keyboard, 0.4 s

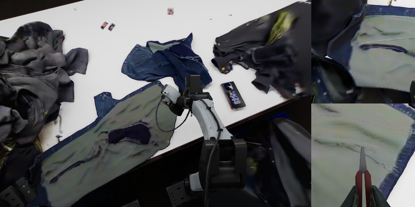R 67 721 340, -48 81 33, 50 -5 87, 14. L -421 576 -38, -26 91 32, 76 -1 65, 98. Camera 826, 0 90 43, 100 0 0

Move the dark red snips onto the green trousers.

R> a46 f1 s6 x4
